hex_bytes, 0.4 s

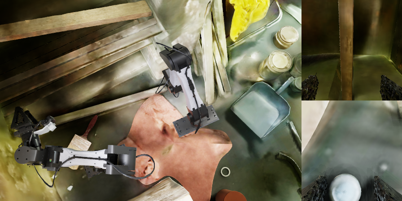R 168 1499 478, 26 86 44, 86 0 -51, 54. L -468 992 196, -36 0 93, -1 100 0, 69. Camera 1513, 0 97 23, 100 0 0

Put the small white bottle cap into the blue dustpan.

82D7D17D183882D83471180080080080080080042B
